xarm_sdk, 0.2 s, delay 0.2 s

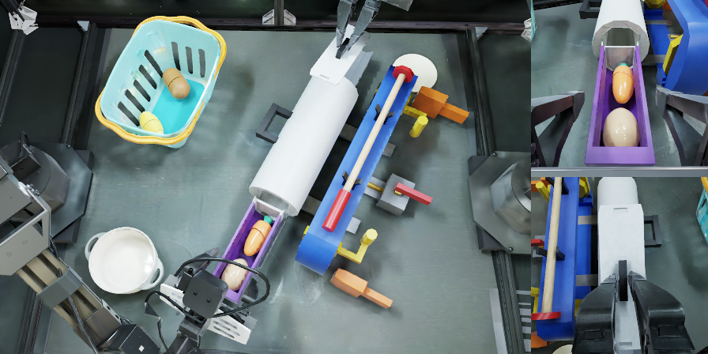R 215 -108 218, -66 33 -67, 46 89 -1, 9. L -145 71 107, 82 -39 -42, -43 -90 0, 69. Camera -280 9 855, 36 2 -93, 2 -100 -1
right.set_servo_cartesian([215.3, -107.7, 218.3, -179.3, -47.7, 152.3])
right.set_gripper_position(107)
left.set_servo_cartesian([-145.3, 71.0, 106.7, 179.6, -64.9, -25.3])
left.set_gripper_position(843)

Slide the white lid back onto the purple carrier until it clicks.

right.set_servo_cartesian([215.3, -107.7, 218.1, -179.2, -47.8, 152.2])
right.set_gripper_position(0)
left.set_servo_cartesian([-145.4, 71.5, 99.8, 179.0, -64.8, -24.7])
left.set_gripper_position(850)
